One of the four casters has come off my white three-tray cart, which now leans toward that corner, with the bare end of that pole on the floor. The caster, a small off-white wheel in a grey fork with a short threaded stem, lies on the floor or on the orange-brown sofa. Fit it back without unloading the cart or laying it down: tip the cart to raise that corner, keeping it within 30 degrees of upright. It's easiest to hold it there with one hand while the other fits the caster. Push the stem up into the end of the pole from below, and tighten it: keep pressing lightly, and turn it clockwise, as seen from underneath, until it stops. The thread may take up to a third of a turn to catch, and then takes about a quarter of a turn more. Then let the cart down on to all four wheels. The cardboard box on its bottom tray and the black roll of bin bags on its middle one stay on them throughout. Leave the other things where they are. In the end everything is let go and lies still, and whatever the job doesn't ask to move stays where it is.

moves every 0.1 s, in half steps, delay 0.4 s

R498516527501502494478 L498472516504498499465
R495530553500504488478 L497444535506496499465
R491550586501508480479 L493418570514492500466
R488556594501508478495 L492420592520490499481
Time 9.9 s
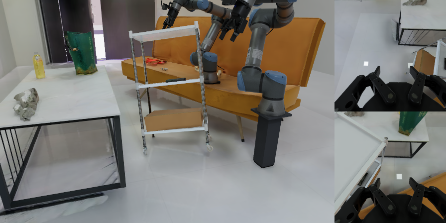C522 R492541762455588483466501594087 L564537553455588483466501594087

R488566609501508476500 L491424616526486497500
R487564613501508476500 L492432624527482494500
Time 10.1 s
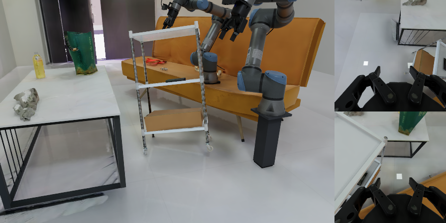C522 R492542765457589483467501594078 L564535554455588484465500594079

R487566617501510474500 L492442632531480492500
R487566615501510474500 L490448635531478490500
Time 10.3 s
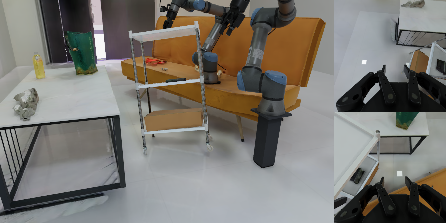C522 R491546772462591485469503595065 L564527561456589486463496593054

R489568614501510474500 L488456639530476486500
R489568614501510474500 L489460641528476482500
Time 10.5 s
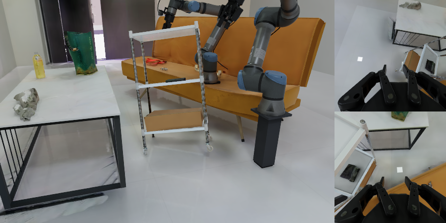C522 R490552782469594486472505596065 L563521571457590492458488590052

R487566615501510474500 L489466641528474480500
R487566615501510474500 L487472641525474478500
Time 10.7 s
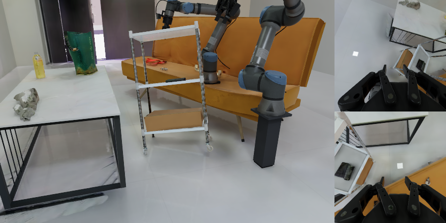C522 R489558793476596487475507597065 L562515583460592498452481586052

R489568614501508474500 L487478641521470475500
R489570614501508474500 L485482643519470473500
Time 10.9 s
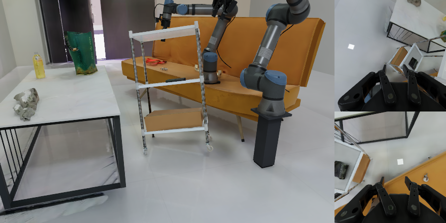C522 R488565803484598488479509597065 L561511596464593504445475580052

R489570614501508474500 L483488644514468470500
R489570612501510474500 L481494644510470470500
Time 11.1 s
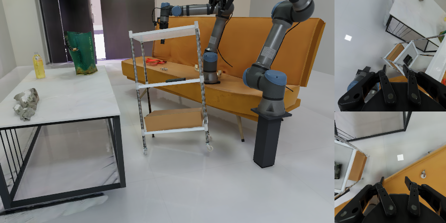C522 R487571813492599488483510598065 L560508609469595509437473573052

R491572614502510473500 L479502644504468469500
R491572612501510474500 L479506642502468469500
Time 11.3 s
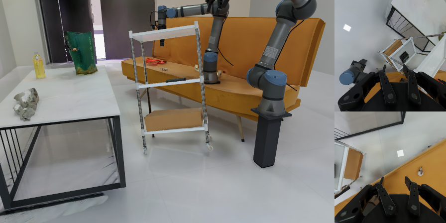C522 R486577824500599488487512598065 L559507622476596513428473565052

R493574612501508474500 L476514640496466470500
R493574610501510476500 L476518640492466471500
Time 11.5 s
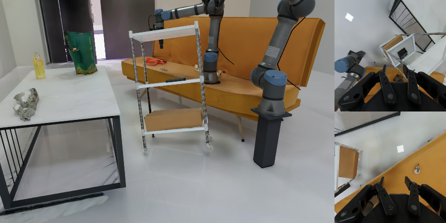C522 R485584834508599488490512599065 L557506635484597516420478556052

R494576608503508475500 L474526639485466476500
R496576603501508476500 L471532633483468478500
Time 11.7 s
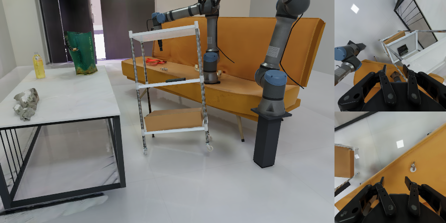C522 R484590844516598488494513599065 L555506648492598516413485547052

R500574589501508478500 L474536619482472484500
R502570578500508482500 L474536606484476486500
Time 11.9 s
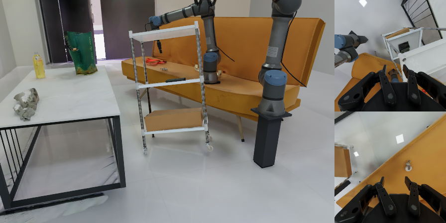C522 R484599857526596488499513599065 L553507664501599513407497535052

R509564553500506488500 L481532587489484491500
R512562541501504490500 L482530577491488495500
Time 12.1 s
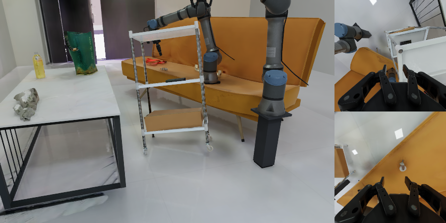C522 R483604864531594488502512599065 L551509673506599510404503528052

R510538517 L492518543496494499500
R505518507 L497508521
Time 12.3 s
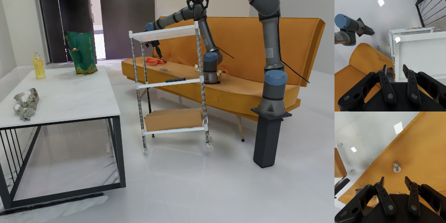C522 R483610872537592487505512599065 L548513683510599505402509519052

hold
hold
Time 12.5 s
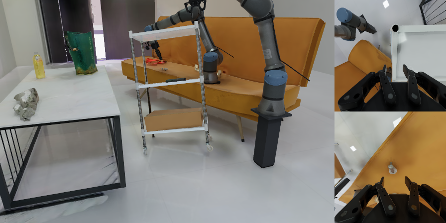C522 R484616876540591486507512599065 L546515691513599502402513513052

hold
hold
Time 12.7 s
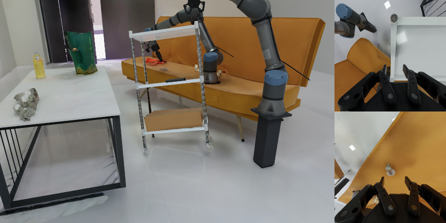C522 R485619878542590487508511599065 L546517695513599501402513511052

R509512495 L503508506490502501494
R519526489498502500500 L506520511482504502494
R528540484498504498500 L508534517470506504494
R530544484496506499500 L508540515468506504500
R530548484498506498500 L510542513466506505500
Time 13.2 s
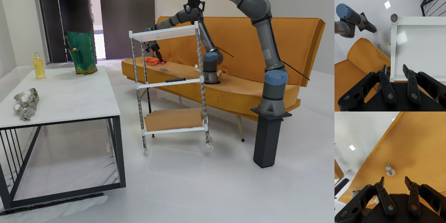C522 R485620878542590487508511599065 L546517695513599500402513511052

R528546486 L507542507470506502500
R523542489 L506542501474504501500
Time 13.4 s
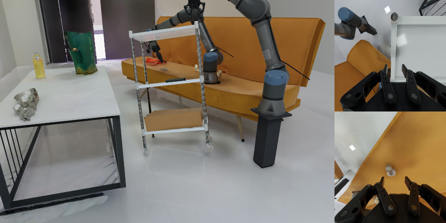C522 R488623876542590485509512599065 L547520697512599492402513512046

R521536491 L504540497480504503500
R515530494 L503534494488502502500
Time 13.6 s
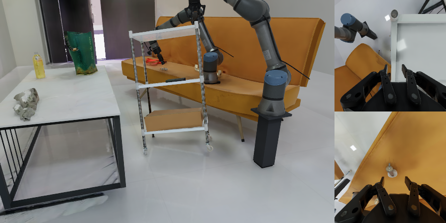C522 R490627875542589484511512599065 L547523698511598483402513512046

R513526494 L503526494494502501500
R506514499500500500460 L501512496498500500460
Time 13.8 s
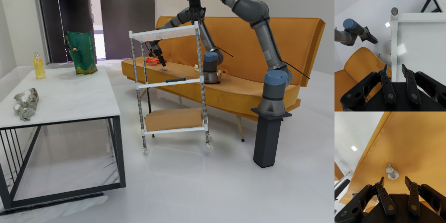C522 R492631874542589483512513598065 L548526698509596474402513513046

R504508499500500498460 L500506498498500500460
R500502502500500498460 L500498500500500500460
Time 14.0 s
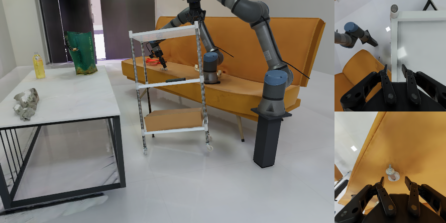C522 R494634873542589483512513598065 L548530698509594468402513513046

R500502500500500500460 L500500500500500500471
R498502500500500500460 L500500500500500500483
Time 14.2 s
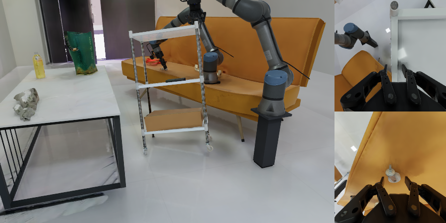C522 R495636873542589483512513598064 L549532697508594467402514513045

R500502500500500500460 L500500500500500500482
R500500500500500500460 L500500500500500500482
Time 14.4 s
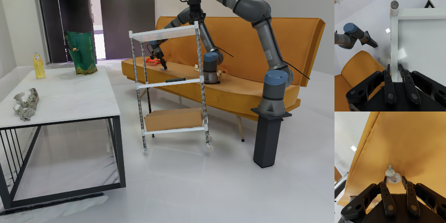C522 R495636873542589483512513598044 L549532697508594467402513513024

hold
hold
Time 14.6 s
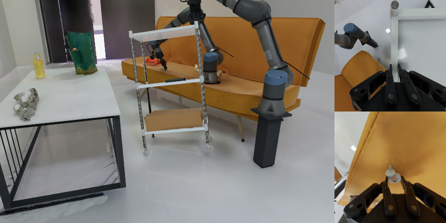C522 R495636873542589483512512598040 L549532697508594467402513513018

hold
hold
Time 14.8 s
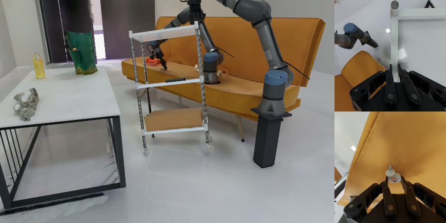C522 R495636873542589484512512598040 L549532697508594467402513513018

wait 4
R496474497 L504500487
R491450495 L511498474502500502490
R469424480497496506490 L518496453506500503490
R449418468495494511490 L523494442508500503490
R419432440492488517490 L527494430510500503490
R401448426493484521490 L530494425510500503490
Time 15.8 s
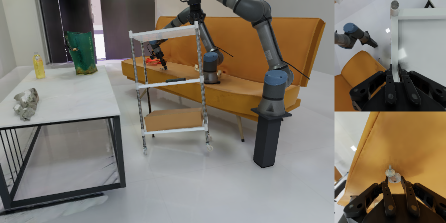C522 R495634872542589483512513598040 L549532696508594467402513513018

R391478408491480525490 L533496417511500505490
R390492404490478530490 L533496417511500505490
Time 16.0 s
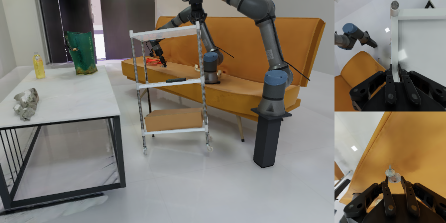C522 R492628871541590483511514598040 L551532692507595469402511513018

R399514394490478530490 L533498417511500505490
R405522392490478530490 L531500417513500504490
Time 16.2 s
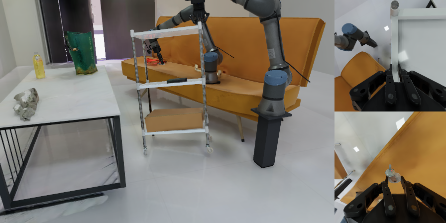C522 R485622865537591482507516598040 L553531686506596472401510514018

R412532389490478530490 L532504419511500505490
R416538386488476532490 L530504421511500505490
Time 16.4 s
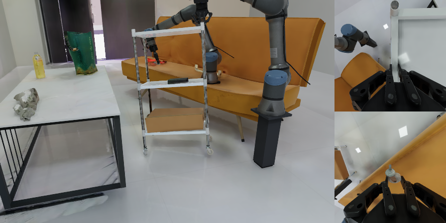C522 R475620857530594482499519598040 L556531679504597476401508514018

R426548385488476532490 L527506432508500503490
R432552382488476532490 L524506436508500503490
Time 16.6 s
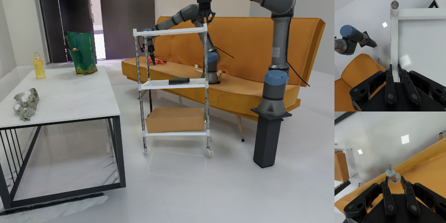C522 R466621848522596480490522597040 L559530671503598479401506515018

R439560379488476532490 L521506445508500503490
R445562378488476532490 L519506447508500501490
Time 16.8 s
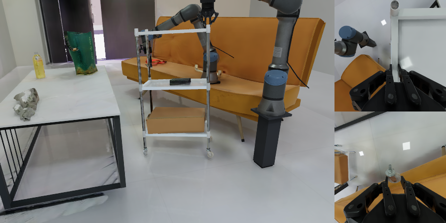C522 R458624838514597479481524595040 L562530664501599483401504515018

R455566377488474532490 L525506462506500503490
R463566376488474532490 L533504473
